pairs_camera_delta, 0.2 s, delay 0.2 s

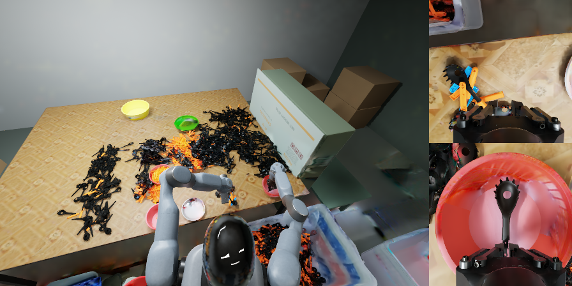R 441 375 1435, 4 66 75, 59 59 -55, 8. L 50 397 1317, -2 50 87, -99 9 -7, 23. Camera 1310, 3 -70 -71

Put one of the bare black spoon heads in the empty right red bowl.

R: position x=+0 y=+0 z=+0 rotation rx=+0.0 ry=-0.1 rz=-0.1 grip=-8 | L: position x=+50 y=-7 z=+14 rotation rx=+1.6 ry=+5.7 rz=+7.4 grip=+1
